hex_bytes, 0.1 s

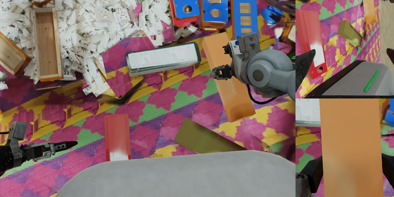R 235 1071 338, -13 94 31, 96 4 28, 72. L -200 931 97, 80 54 27, 57 -82 -5, 99. Camera 1201, 0 97 22, 100 0 0

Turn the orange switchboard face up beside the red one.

80E77479A848805821B1381D82C82B7E08177FB000
